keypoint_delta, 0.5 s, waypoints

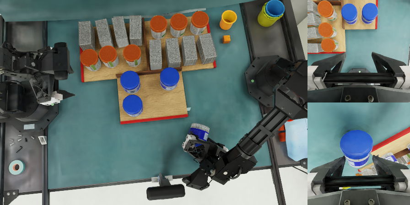R 157 867 64, -9 83 56, -91 -29 29, 66. L -258 685 211, 40 92 3, 10 -1 -99, 66. Camera 930, -1 98 21, 100 1 0

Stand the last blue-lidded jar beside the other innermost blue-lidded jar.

R500508499504498504503499503 L500500500500500496499500505
